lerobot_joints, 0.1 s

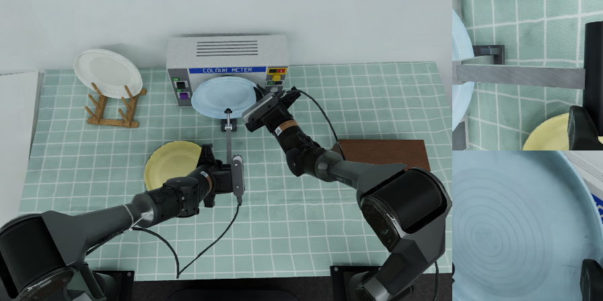R joints 30 107 -49 11 -44 -38, 449 -72 163, 91 37 -20, 42 -79 45, 2. L joints -54 94 -48 51 23 -6, 274 31 89, 54 -24 -81, -83 -1 -55, 18. Camera 3 -5 858, 38 2 -92, 0 -100 -2
{"right_j1.pos": 29.8, "right_j2.pos": 107.1, "right_j3.pos": -48.6, "right_j4.pos": 11.1, "right_j5.pos": -43.5, "right_j6.pos": -38.2, "right_grip.pos": 2, "left_j1.pos": -53.7, "left_j2.pos": 93.9, "left_j3.pos": -47.8, "left_j4.pos": 50.5, "left_j5.pos": 23.2, "left_j6.pos": -5.8, "left_grip.pos": 18}

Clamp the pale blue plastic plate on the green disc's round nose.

{"right_j1.pos": 29.9, "right_j2.pos": 107.0, "right_j3.pos": -48.6, "right_j4.pos": 11.4, "right_j5.pos": -44.3, "right_j6.pos": -38.4, "right_grip.pos": 0, "left_j1.pos": -53.8, "left_j2.pos": 95.3, "left_j3.pos": -47.5, "left_j4.pos": 50.6, "left_j5.pos": 22.5, "left_j6.pos": -6.4, "left_grip.pos": 0}
